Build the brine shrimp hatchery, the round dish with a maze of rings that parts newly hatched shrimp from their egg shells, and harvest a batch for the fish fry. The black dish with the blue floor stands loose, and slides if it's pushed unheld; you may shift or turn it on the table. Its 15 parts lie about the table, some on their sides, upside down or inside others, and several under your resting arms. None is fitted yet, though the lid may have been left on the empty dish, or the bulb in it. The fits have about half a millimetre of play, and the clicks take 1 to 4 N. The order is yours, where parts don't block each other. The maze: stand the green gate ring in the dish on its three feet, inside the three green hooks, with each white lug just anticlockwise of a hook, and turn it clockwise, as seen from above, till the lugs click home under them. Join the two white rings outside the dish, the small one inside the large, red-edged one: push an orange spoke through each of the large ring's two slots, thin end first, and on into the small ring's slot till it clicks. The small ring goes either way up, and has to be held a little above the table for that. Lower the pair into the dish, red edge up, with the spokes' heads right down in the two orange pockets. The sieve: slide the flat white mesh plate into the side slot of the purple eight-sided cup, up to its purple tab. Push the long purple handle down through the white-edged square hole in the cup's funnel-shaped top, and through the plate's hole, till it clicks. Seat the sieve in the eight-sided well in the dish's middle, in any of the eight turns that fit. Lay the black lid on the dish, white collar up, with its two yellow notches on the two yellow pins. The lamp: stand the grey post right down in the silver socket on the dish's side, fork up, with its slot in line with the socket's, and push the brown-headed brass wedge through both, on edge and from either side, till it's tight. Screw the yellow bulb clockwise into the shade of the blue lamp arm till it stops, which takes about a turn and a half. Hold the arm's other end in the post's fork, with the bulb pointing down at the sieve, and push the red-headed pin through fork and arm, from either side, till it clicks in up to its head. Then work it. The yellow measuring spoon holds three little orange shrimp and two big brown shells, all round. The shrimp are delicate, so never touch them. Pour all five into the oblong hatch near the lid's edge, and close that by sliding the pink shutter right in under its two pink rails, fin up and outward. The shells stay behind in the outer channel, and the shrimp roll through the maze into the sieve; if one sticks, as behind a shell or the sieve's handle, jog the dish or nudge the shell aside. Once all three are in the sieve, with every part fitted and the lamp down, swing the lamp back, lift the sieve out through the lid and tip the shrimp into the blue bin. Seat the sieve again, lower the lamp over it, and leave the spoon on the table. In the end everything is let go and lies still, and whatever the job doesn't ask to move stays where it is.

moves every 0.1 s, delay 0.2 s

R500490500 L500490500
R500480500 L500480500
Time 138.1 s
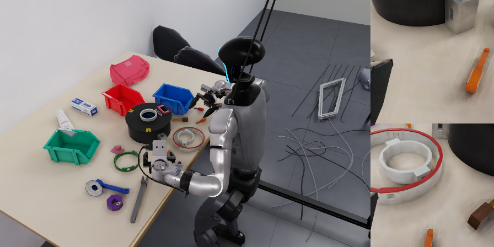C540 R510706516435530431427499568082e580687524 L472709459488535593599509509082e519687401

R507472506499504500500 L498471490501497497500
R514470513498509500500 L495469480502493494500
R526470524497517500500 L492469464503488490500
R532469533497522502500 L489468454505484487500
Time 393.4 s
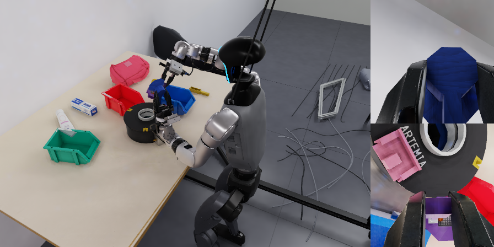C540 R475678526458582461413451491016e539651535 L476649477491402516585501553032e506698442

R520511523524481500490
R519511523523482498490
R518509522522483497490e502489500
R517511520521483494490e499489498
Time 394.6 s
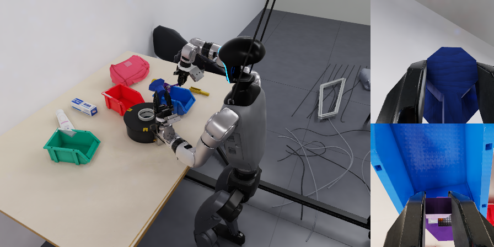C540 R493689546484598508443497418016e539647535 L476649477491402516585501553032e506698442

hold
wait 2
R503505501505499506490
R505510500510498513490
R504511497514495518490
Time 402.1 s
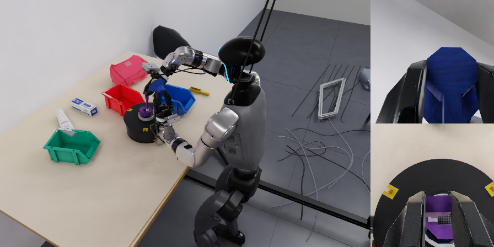C540 R457674504435564459448502585016e527651527 L476649477491402516585501553032e506698442

R498496498
R498496499
R499497499
R499498500
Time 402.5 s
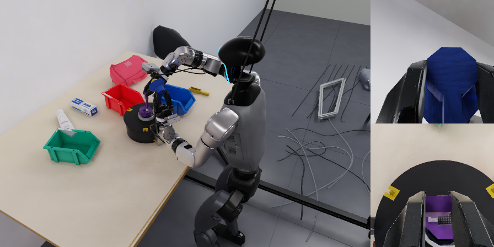C540 R457674503435563458447502585016e527651526 L476649477491402516585501553032e506698442

hold
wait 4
R501501499502500500490
R502503498504500499490
R503506498505501498490
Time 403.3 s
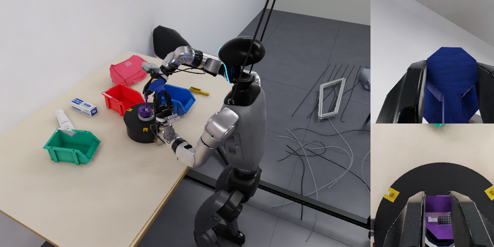C540 R457673503434563459447501585016e527650526 L476649477491402516585501553032e506698442

R503508498504501498490
R502510499
R502513499
R502517499
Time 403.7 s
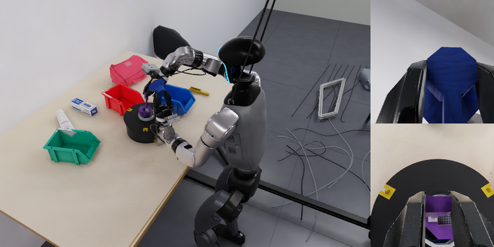C540 R457674503434565463448496585016e526651526 L476649477491402516585501553032e506698442

R501519499
R501519499
R500518499
R500514500
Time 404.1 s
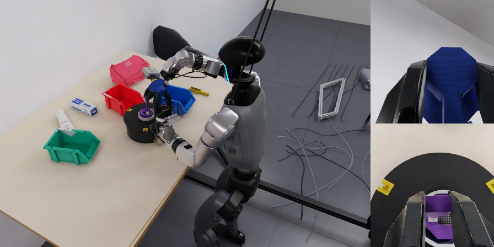C540 R457678503434566463448496586016e527653527 L476649477491402516585501553032e506698442

R500512500
R501511500
R501512500
R501511500
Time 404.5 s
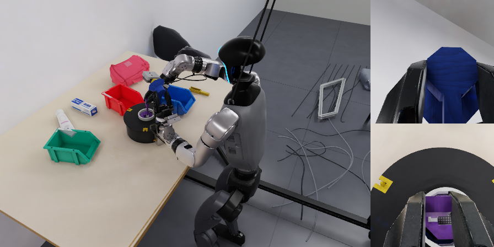C540 R457682503434566463448497585016e527656527 L476649477491402516585501553032e506698442

R501511500
R501511500
R501510500
R501507499
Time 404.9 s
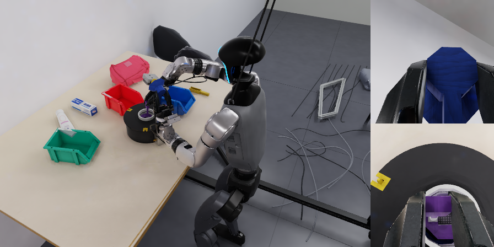C540 R457685503434565463448497585016e527657527 L476649477491402516585501553032e506698442

R501505499
R501505499
R502505500
R502504500
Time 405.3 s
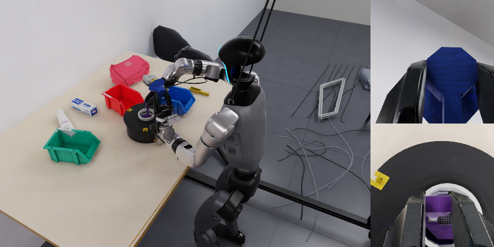C540 R457686503434565463448496585016e527658527 L476649477491402516585501553032e506698442

R501503500
R501502501
R501501501
hold
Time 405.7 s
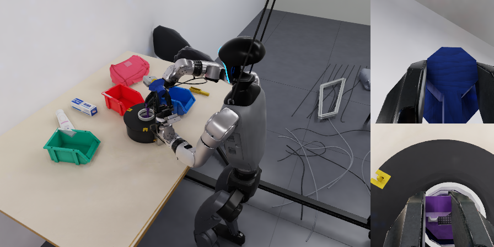C540 R457687502435566462448497585016e527659527 L476649477491402516585501553032e506698442

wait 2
R501501500502500499490
R501502499503501499490
R501503499
R500503498
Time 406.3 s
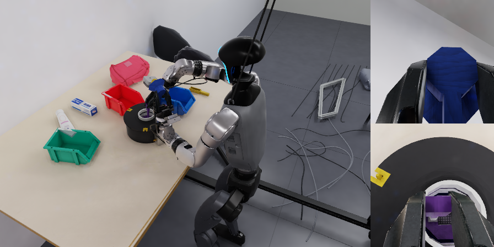C540 R457688503435567464448496585016e527659527 L476649477491402516585501553032e506698442

R499503499
R500504498
R500505498
R500505498
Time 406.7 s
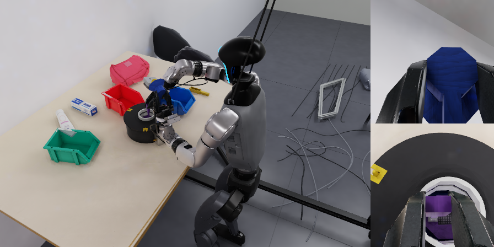C540 R458688503435567465449495586016e527659527 L476649477491402516585501553032e506698442

R500504498
R500504498
R500503499
R500503499
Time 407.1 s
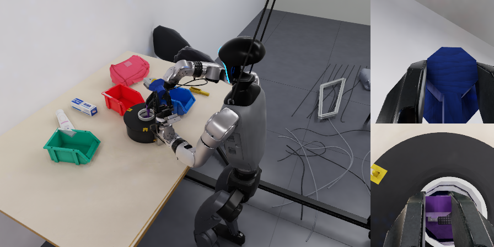C540 R457689502435567465449495586016e527659527 L476649477491402516585501553032e506698442

R500503499
R500503499
R500502499
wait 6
R501505500499499499490
R501508501
R501511501499499500490
R502513502
R502509502499500499490
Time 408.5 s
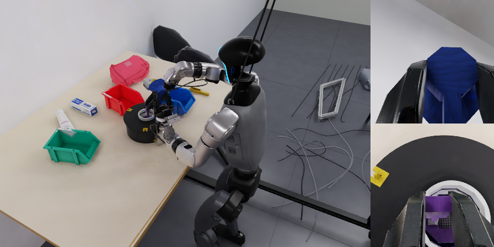C540 R457690502434566463448495585016e527660527 L476649477491402516585501553032e506698442

R501505502
R501507502499499500490
R501506502
R501505501
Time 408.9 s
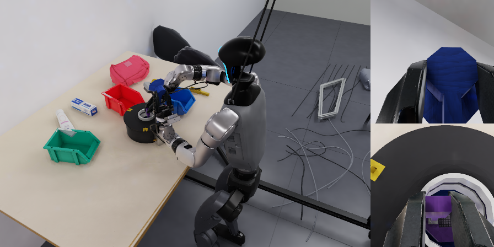C540 R457694502435566463448496585016e528663527 L476649477491402516585501553032e506698442

R501502501
hold
hold
hold
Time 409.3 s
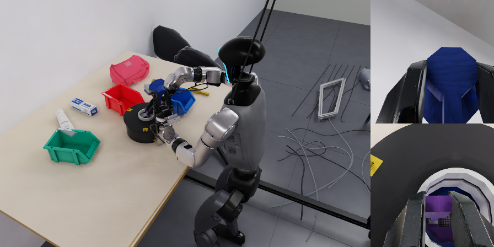C540 R457696502435565462447497585016e528664527 L476649477491402516585501553032e506698442

hold
R499499500
R497499499
R497499499500500500514
R497499498501499500512
R498499498500499501509
R496496499 Le507502505
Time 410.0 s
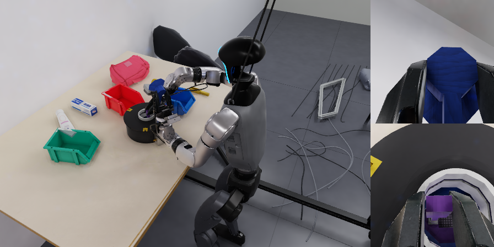C540 R457696502435566462447497585017e528664527 L476649477491402516585501553032e506698442

R504485504 L495498506493500495490e512505499
R513477511500501502500 L489496510487499490490
R517469513499501503500 L489495519481500489490
R515467512498501503500 L489496521480499489490
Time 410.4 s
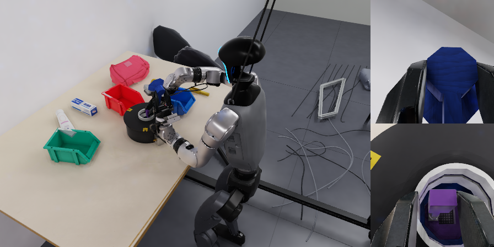C540 R458696504436567463447497585026e529663528 L475649478488403520585500553032e508699442

R512466517498501505500 L488498521480499488490
R511465522499502506500 L488499521480500488490
R506473514499501505500 L492500514486500492490
R506473513499501505500 L492501514487500492490
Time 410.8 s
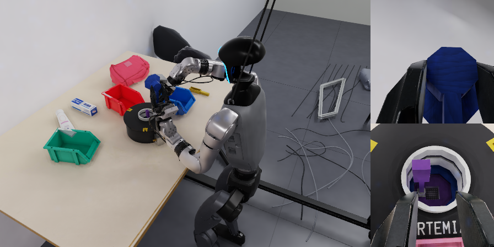C540 R464688512433566465450496587026e535660533 L471647484475413541585501553032e509700436

R507470518499502506500 L491502515485500490490
R506474516500502506500 L494502512488500492490
R506473515500501506500 L494503512488500492490
R507470518500501506500 L492504514486500491490
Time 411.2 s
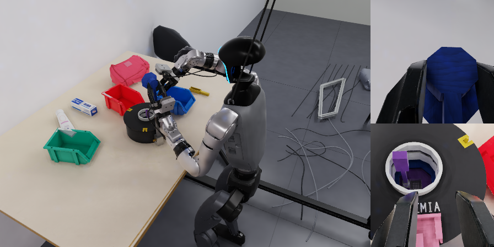C540 R467681519430563468454494589026e540656536 L468648490466425556585502553032e508700432

R505473517500502506500 L494503512489500492490
R500482507499500505500 L492504512488500491490
R498489502500500503500 L491506514486500489490
R497490502500500503500 L490509517482500488490
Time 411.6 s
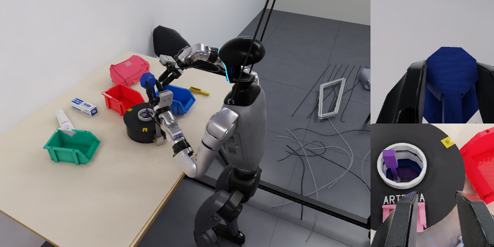C540 R470675524427561469455492589026e544653537 L466649494460436566585503553032e505698430

R498491502501501503500 L489510516482500487490
R498493502 L489512514481500487490
R498493501 L489513513482500487490
R499493501 L490515512482500487490
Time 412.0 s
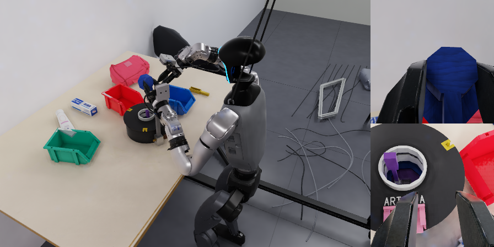C540 R470674524427560468455492589026e544653537 L462653500452460578585503553032e499694430

R499495500 L490516511482500486490
R499497500 L491517510481499486490
L491518509481499486490
L492519508482500487490
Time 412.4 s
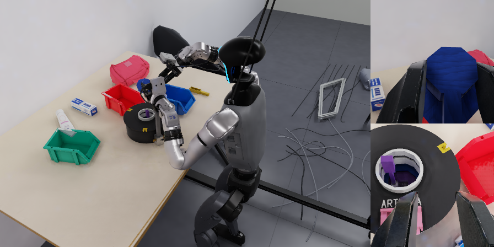C540 R470673525426559469456491589026e544653537 L459659505448487585585502552032e492689432

L492519507483500487490
L493520506482499486490
L493521505482499486490e492485523
L495520503483500487490
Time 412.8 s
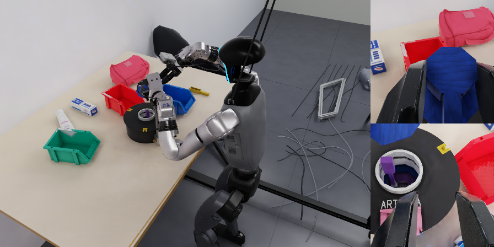C540 R469672525426559469456491589026e544653537 L457666508448515584585503552032e487683438

L496517501486500488490
L497513500488499490490
L498507501494500494490
L499505501495500495490e494489497
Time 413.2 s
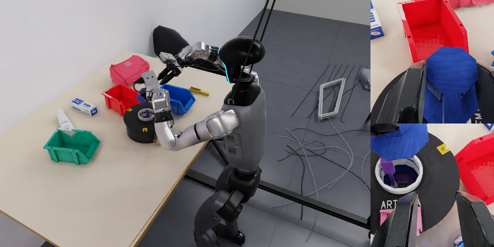C540 R469672525425559469456491589026e544653537 L456672509451537579585502552032e485679444

L500505501495500495490e493487495
L501506501494500494490
L501505502496500494490
L500505501496500495490
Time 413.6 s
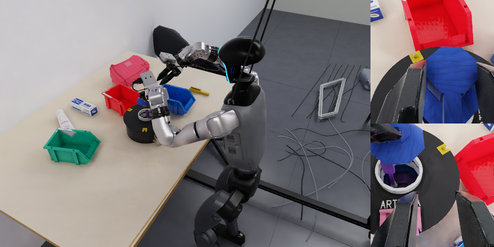C540 R469672525425559469456491589026e544653537 L455676509453549574585503552032e483675445

L501504502496501495490e495488498
L501502502497501497490e496490497
L501500502
hold
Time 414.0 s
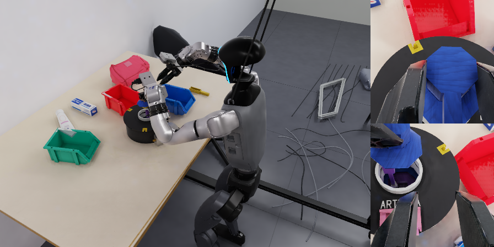C540 R469672525425559469456491589026e544653537 L455678509456556570585502552032e482672446

hold
hold
hold
hold
hold
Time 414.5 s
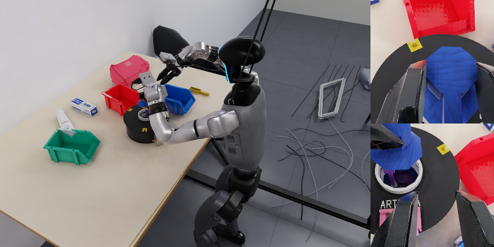C540 R469672525425559469456491589026e544653537 L455679510456557570585502552032e481671445

L500498500
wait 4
L500499500501500500516
L500499501501500500516
L500499500500500500513
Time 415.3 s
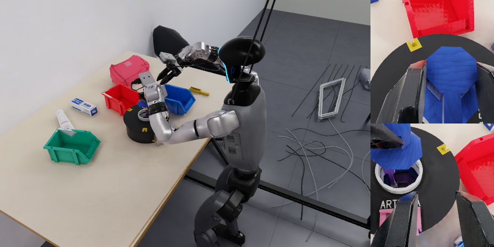C540 R469672525425559469456491589026e544653537 L455679509457557570585501552032e481671445

L500502499
L500503499
L500502500
hold
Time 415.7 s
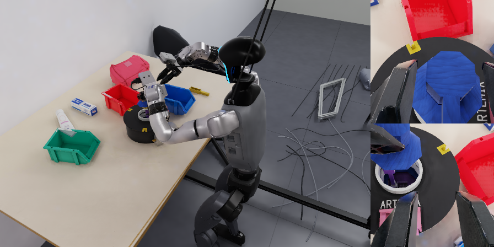C540 R469672525425559469456491589026e544653537 L455678510456556571585501552046e481671445

L500492498504499503500
L500483496510499506500
L500473490514501508500
L499468484516502509500
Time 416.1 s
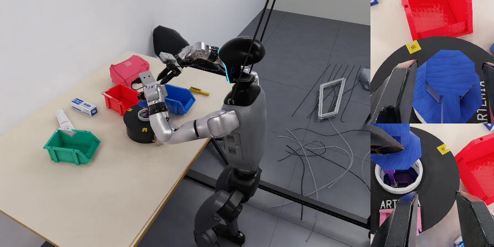C540 R469672525425559469456491589026e544653537 L455678510456556571585501552046e481671445

L501474474513507508500
L504481467510511506500e504499452
L504487473507510505500e504496460
L507491474504513503500
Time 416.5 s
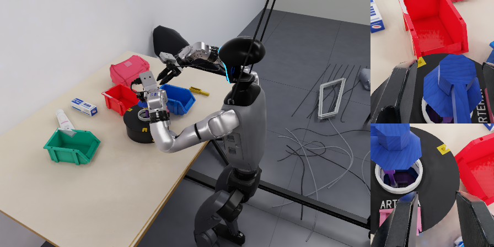C540 R469672525425559469456491589026e544653537 L455670502456539581588500548046e482673435

L509494470502517501500
L504496470500513501500
L506496472498514500500
L506497473496514500500
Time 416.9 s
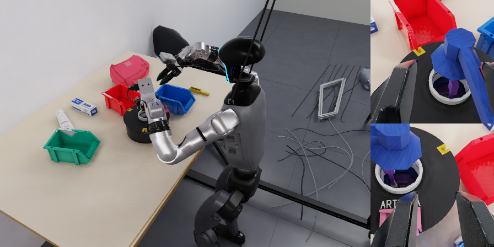C540 R469672525425559469456491589026e544653537 L458668491470537588594500533046e484670419

L503499470495512500500
L501499482498507500500
L500499485498505500500
L500499485497505501500
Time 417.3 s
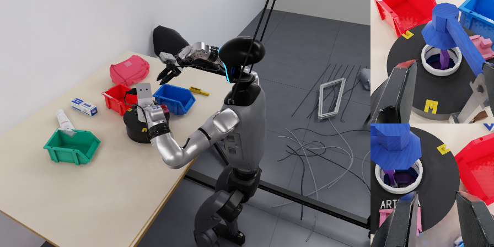C540 R469672525425559469456491589026e544653537 L460668482485542590599500516046e487665411

L499501483495504501500
L499500486496504500500
L499500488497503500500
L498502488497502500500
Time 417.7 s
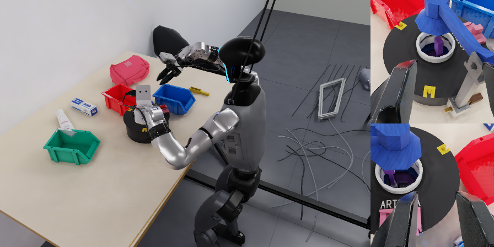C540 R469672525425559469456491589026e544653537 L462668478492545589600500509046e489662408

L498502489497502500500
L497500490497501501500
L497501491497501501500
L498501492
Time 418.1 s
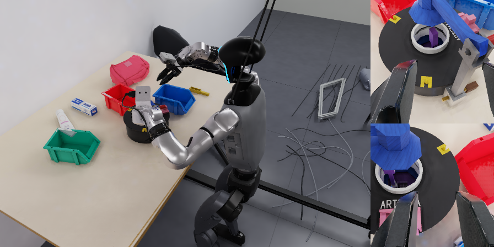C540 R469672525425559469456491589026e544653537 L463668475497548588600499504046e490660406

L497501494
L496500496
L496498497
L496499497
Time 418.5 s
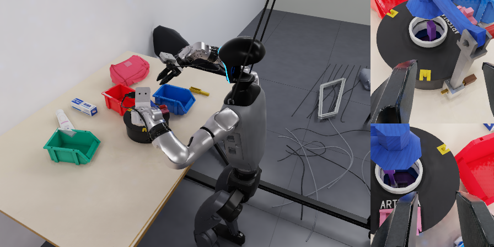C540 R469672525425559469456491589026e544653537 L463669473499550587600499502046e491659405

L496499497
L496499497
L498499498
hold
hold
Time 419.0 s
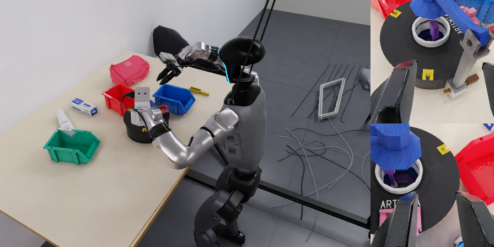C540 R469672525425559469456491589026e544653537 L462668473498550587600500503046e491659405

hold
hold
hold
hold
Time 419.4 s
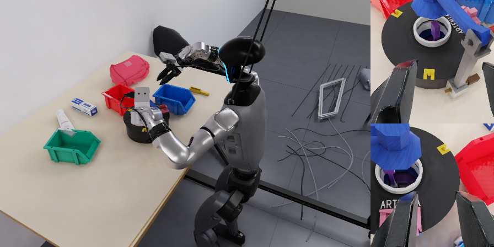C540 R469672525425559469456491589026e544653537 L462668472497550587600500503046e491659405

hold
hold
hold
hold
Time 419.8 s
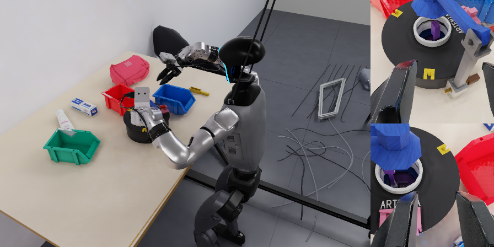C540 R469672525425559469456491589026e544653537 L462668472497550587600500503046e491659405

hold
hold
hold
hold
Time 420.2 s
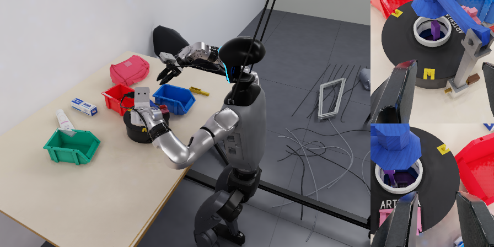C540 R469672525425559469456491589026e544653537 L462668472497550587600500503046e491659405

done
